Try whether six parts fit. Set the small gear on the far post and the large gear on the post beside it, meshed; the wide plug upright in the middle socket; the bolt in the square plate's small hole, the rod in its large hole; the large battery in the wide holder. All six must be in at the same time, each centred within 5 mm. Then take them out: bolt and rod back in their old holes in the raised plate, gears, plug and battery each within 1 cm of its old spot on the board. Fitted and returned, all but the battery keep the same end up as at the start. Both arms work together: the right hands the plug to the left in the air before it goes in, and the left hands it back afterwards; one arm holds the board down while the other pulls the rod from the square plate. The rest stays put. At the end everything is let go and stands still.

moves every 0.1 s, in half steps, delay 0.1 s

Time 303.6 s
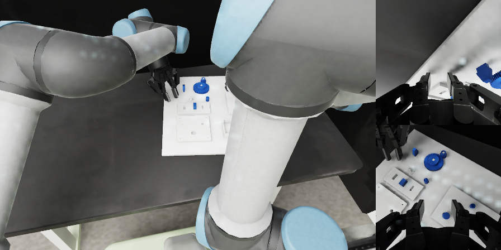C548 R538645424469585543580500560044 L486671435535581453580500560027

R501504496 L496504501
R500504498 L496504501
R500504498 L496504501
L496504501
L496504501
L496504501
L496504501
L496504501
L496502501
L496502501
L496502501
L496492501
L496484501
L511458496
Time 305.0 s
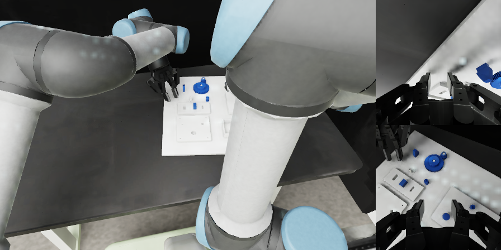C548 R538645423469585542580500560044 L486670435535581453580501560027

L526436492
L523444494
L510470500
L502488502
L502488502
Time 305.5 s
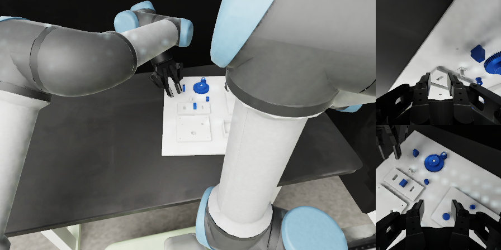C548 R538645423469585542580500560044 L489664434535581453580501560027

L500492502
L500494502
hold
hold
hold
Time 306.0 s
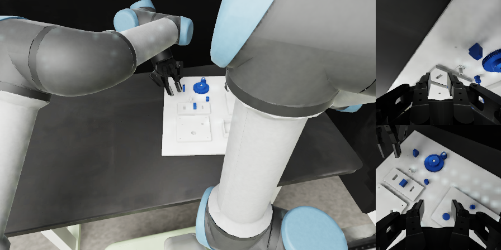C548 R538645423469585542580500560044 L489663434535581453580500560027

L511502496504510501500
L537504486511536504500
L567506473519566507500
L587504468523586508500
L585504468521586508500
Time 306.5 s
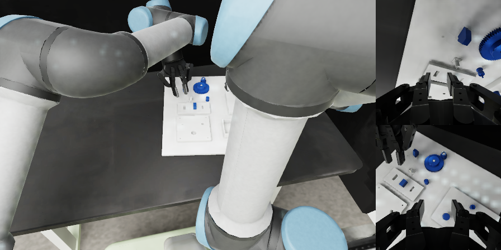C548 R538645423469585542580500560044 L499663430516587453595499531027

L563502478515564507500
L530504489506530503500
L509504497500508500500
L500504498
L498508498
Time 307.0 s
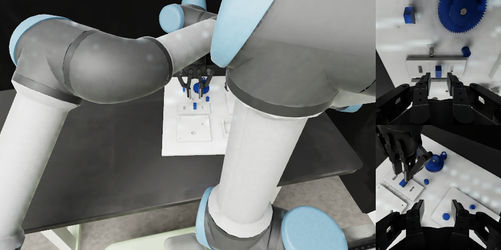C548 R538645423469585542580500560044 L507662428502590456600500504027

L498508498
L500508500
L500506500
L500504500
L498504498
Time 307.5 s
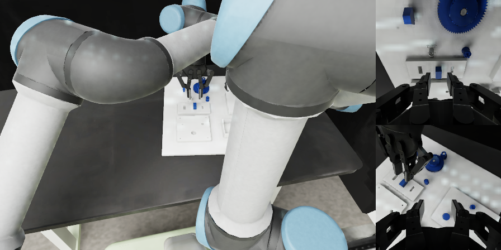C548 R538645423469585542580500560044 L507663428502590456600500503027

hold
hold
hold
hold
L500512500
L500534498
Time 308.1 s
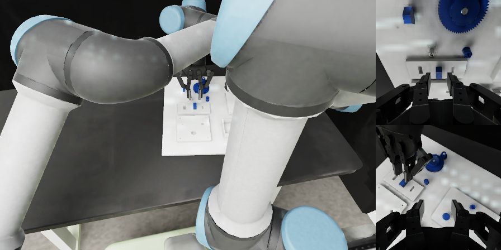C548 R538645423469585542580500560044 L507663428502590456600500503027

L501542496500502500500
L501530496
L500510498
hold
hold
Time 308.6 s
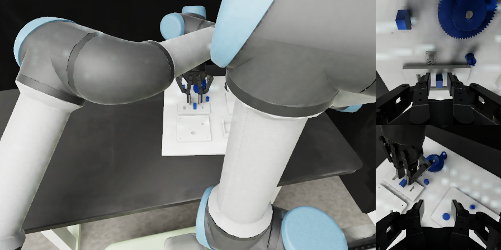C548 R538645423469585542580500560044 L507668427501590456600500503027

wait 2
L500502498500500502473
L502502498500500502473
L502500498500500500474
L502498500500500500488
L500492500500500500489
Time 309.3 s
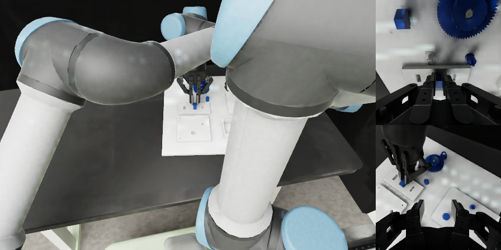C548 R538645423469585542580500560044 L507669427501590456600500502010

L500486502500500500489
L500482502
L500478502
L510464504
L521448508
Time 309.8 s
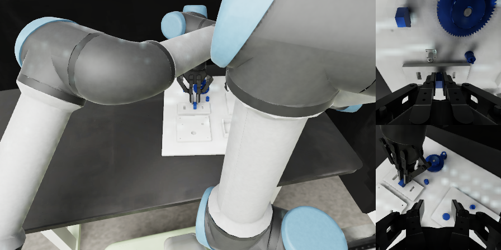C548 R538645423469585542580500560044 L507667427501589455600501502010

L519456507
L510476504
L502492500
L502492502
L502492502
L502494500
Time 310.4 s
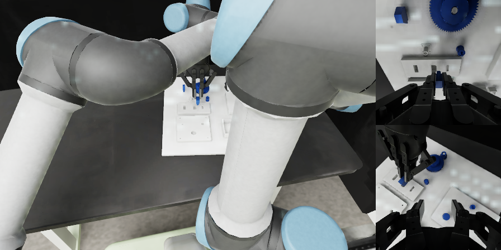C548 R538645423469585542580500560044 L509662428501590456600500502010

L500494500
L500496500
hold
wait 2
L504498503502496500490
L517494505504484501490
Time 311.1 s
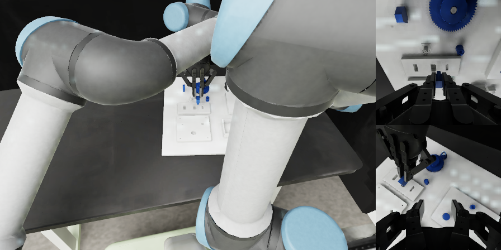C548 R538645423469585542580500560044 L510661428502590456600500504010

L537488510504468501490
L553482513504454501490
L564478517502446500490
L568476516500442500490
L568472516498444500490
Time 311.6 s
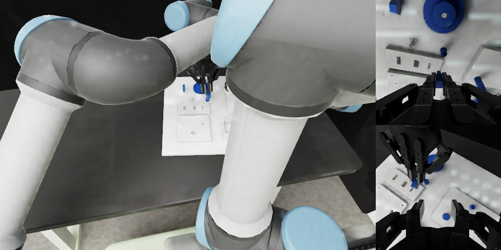C548 R538645423469585542580500560044 L522656431517591462591500541010

L561474512496450499490
L549478510496460497490
L531484507496474497490
L514492502498488498490
L504498501
